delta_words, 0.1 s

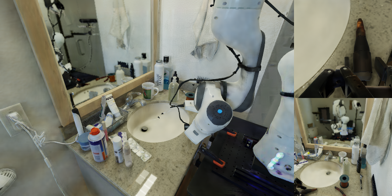R 240 503 559, 10 77 63, 99 -2 -14, 47. Camera 524, -1 48 88, 100 2 0

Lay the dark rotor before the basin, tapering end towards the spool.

R right 2 up 2 close 1
